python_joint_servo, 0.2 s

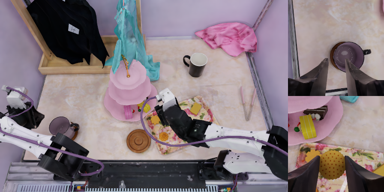R joints 60 66 30 7 33 8, 237 -72 121, 83 36 -42, 45 -88 13, 43. L joints 68 62 61 -73 52 64, 175 432 206, 79 -13 -60, -11 -99 8, 29. Camera -180 -23 954, 50 4 -86, 1 -100 -5
right.servo_j([1.049, 1.160, 0.517, 0.125, 0.573, 0.139])
right.gripper.move(0.043)
left.servo_j([1.183, 1.089, 1.067, -1.268, 0.899, 1.113])
left.gripper.move(0.029)

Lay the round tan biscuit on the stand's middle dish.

right.servo_j([1.240, 1.435, 0.813, 0.277, 0.966, 0.273])
right.gripper.move(0.000)
left.gripper.move(0.030)
